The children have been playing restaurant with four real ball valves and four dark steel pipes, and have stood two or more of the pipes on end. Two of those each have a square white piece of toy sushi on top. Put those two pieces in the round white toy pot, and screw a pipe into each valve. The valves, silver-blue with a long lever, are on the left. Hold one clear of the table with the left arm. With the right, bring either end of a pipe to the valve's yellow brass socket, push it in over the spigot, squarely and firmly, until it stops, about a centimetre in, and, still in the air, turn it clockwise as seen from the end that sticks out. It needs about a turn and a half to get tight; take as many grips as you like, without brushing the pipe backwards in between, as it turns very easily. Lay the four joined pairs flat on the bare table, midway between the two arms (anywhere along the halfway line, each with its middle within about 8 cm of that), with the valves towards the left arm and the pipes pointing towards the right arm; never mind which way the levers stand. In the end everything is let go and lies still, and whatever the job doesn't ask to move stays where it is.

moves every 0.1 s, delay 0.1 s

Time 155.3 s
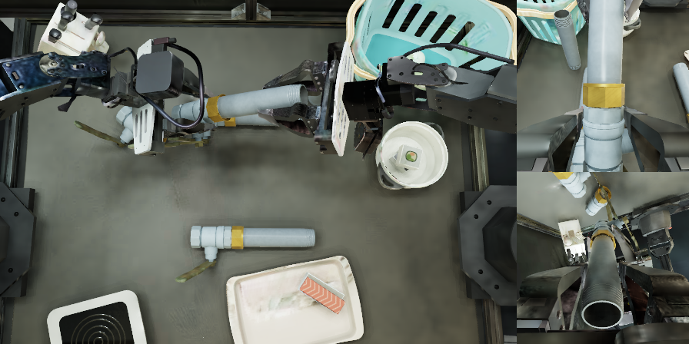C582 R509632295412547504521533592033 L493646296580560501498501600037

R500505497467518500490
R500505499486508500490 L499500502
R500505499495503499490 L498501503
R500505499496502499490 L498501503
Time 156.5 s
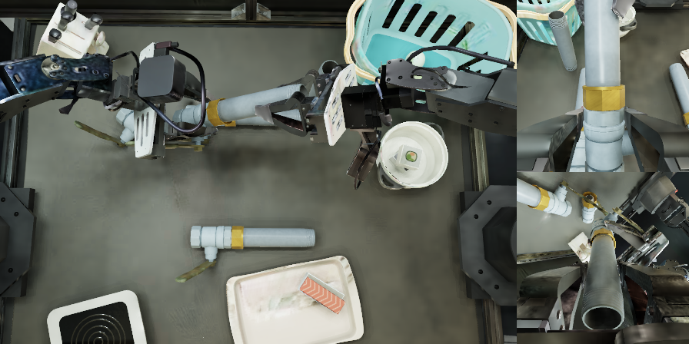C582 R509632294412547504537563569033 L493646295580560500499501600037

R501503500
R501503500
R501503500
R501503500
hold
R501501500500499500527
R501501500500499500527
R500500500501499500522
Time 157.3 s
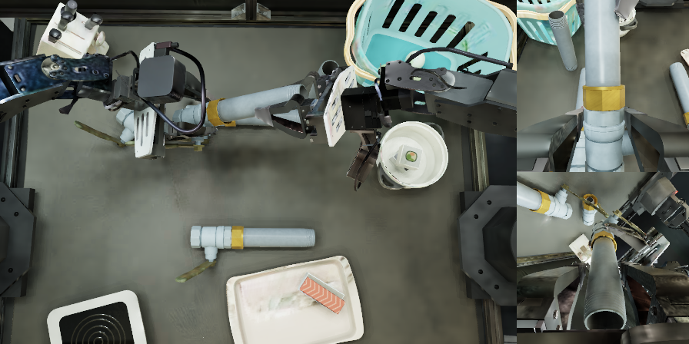C582 R509634293413549503537563568045 L493646295580560500499500600037

R500493503
R499492503
R499493503
R499493503
R512485502 L500498499501500503490
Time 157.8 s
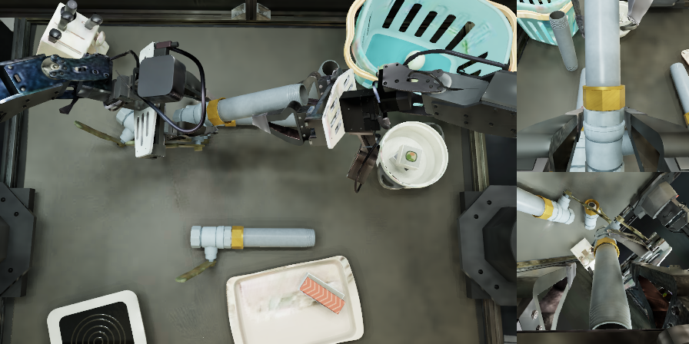C582 R510635293413549502537563568058 L493646295580560500499500600037

R524478503 L500497498501500505490
R532478502 L500495498501501506490
R535481501 L502493495502502506490
R536483498 L503493493503502507490
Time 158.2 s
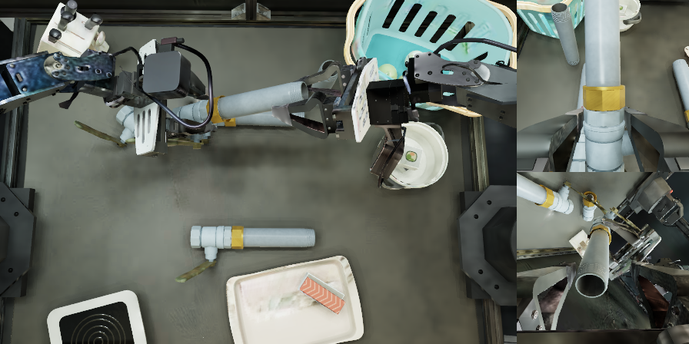C582 R516628294412547503536562569058 L493646296577564501498501600037

R534484499 L504494492503502507490
R522493499518489498500 L505495490503502507490
R510501499537479497500 L506495489503502508490
R503506498547473497500 L507498488503502509490
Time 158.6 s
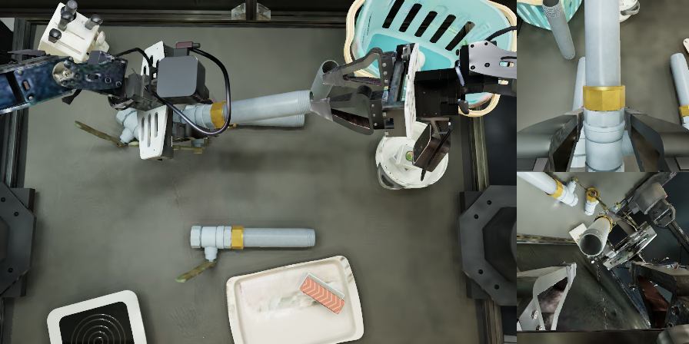C582 R527620294412547504530550581058 L494645293569572501498501600037

R501507498549472497500 L507500487503502510490
R501506500549473497500 L508505487503502510490
R501506500549473497500 L508511487503502511490
R501507501549473497500 L508516487503502511490
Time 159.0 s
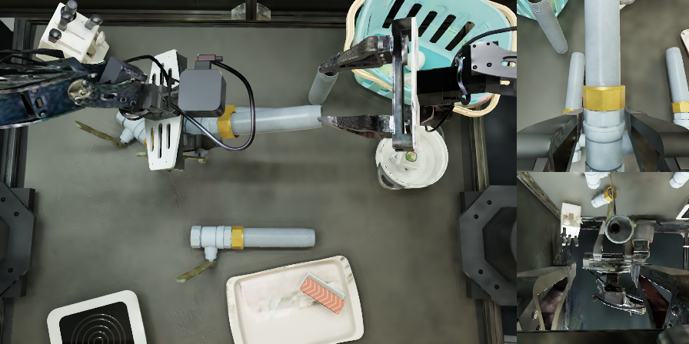C582 R527619294412547503497487599058 L496644289561579501498500600037

R501508501549472496500 L509518487503502511490
R501508501549472496500 L508522487503502511490
R500507501550472497500 L508524487503502510490
R499504502551472497500 L507528489503502510490
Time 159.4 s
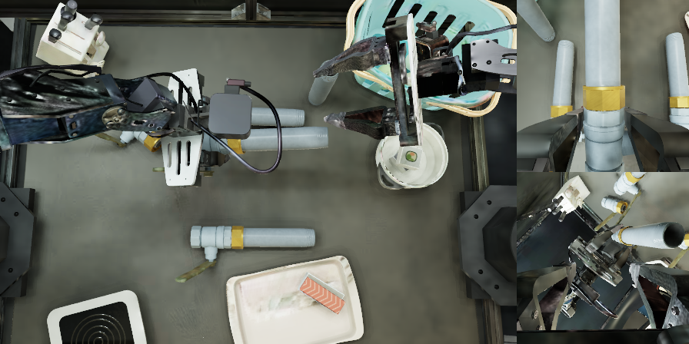C582 R527620294412548503464431563058 L498650285550587501499499600037

R499503502550472497500 L507531491503502510490
R498503503551472497500 L506531493503502509490
R498502503551471498500 L505532494502502508490
R499502503551471498500 L504532495502501507490
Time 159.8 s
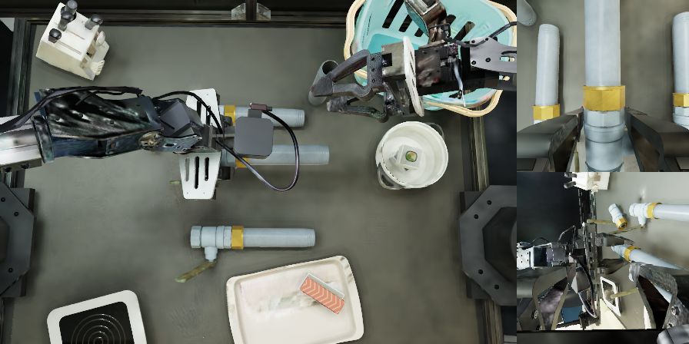C582 R527620293413548503452413492058 L499660282539592502501498600037

R498501503551472498500 L503532496502501507490
R498502503547474498500 L502530498502501505490
R498501502540478498500 L502526499502502503490
R498501503532482498500 L503521499502502502490
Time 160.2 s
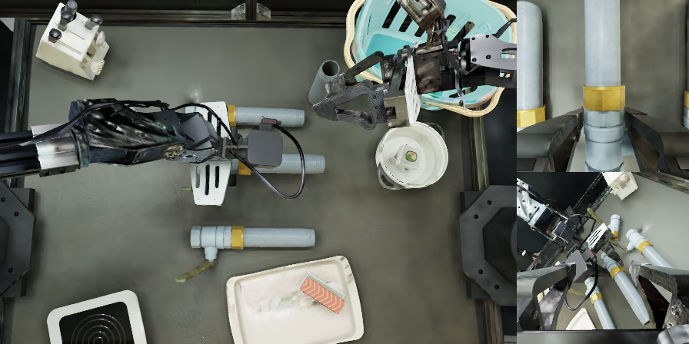C582 R527620292412548503463436433058 L499669281532595502501498600037

R498500502519489499500 L502514499502501501490
R497500501516491499500 L502512499
R497501501516491499500 L502512498
R497501501516491500500 L501513498
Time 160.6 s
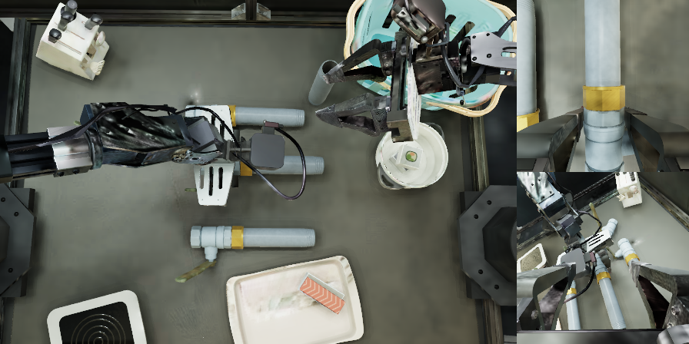C582 R527620293413549503476464410058 L500674281531595502501498600037

R497500500514492500500 L500513498
R497501499512493500500 L498513497
R497501499512493499500 L497514497
R497501498512492499500 L497514496
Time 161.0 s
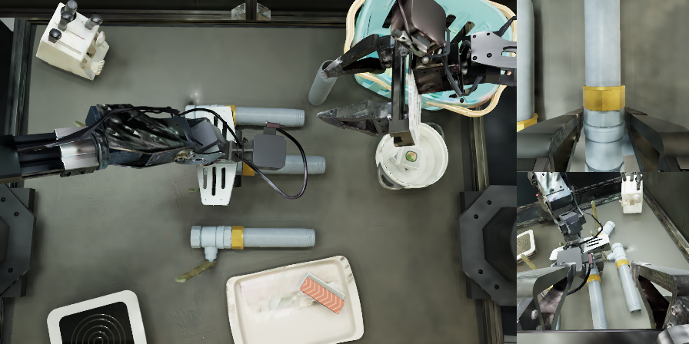C582 R527620293413549504485481403058 L501676281532595503500497600037

R497500498509494500500 L496513497502502502490
R497500498505496500500 L495510496501502502490
R497500498 L496509496501502501490
R497500498 L496508496
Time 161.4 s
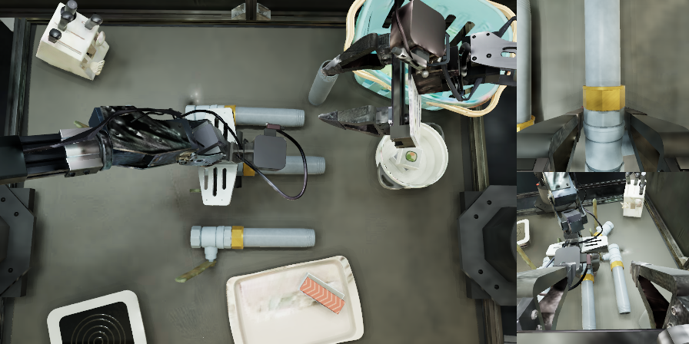C582 R528621293413549504491491401058 L501678281532595503500497600037

R497500499 L496507496502502501490
R497500498 L495507497502502502490
R497500499 L496506497
R498500499 L498503498
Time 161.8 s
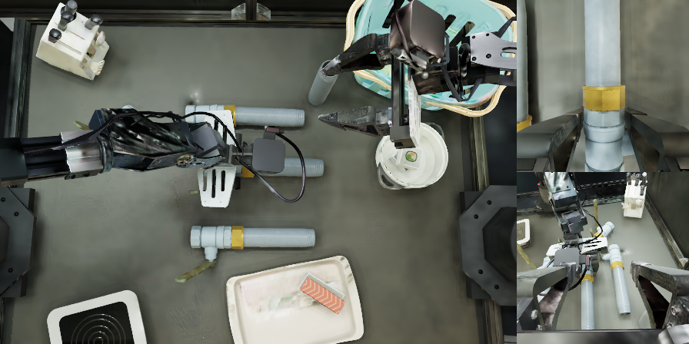C582 R527621293413549504491492401058 L500679281531595503501496600037

L499502500
hold
L499501499
hold
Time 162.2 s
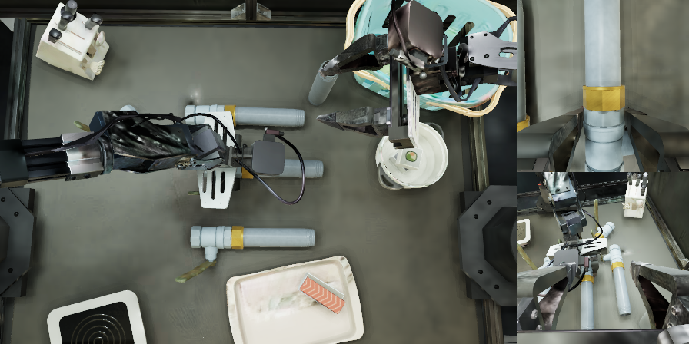C582 R527621293413549503492492401058 L500679281531595504502496600037

hold
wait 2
L499501500500500500517
L499501500500500500517
L500501500500500500514
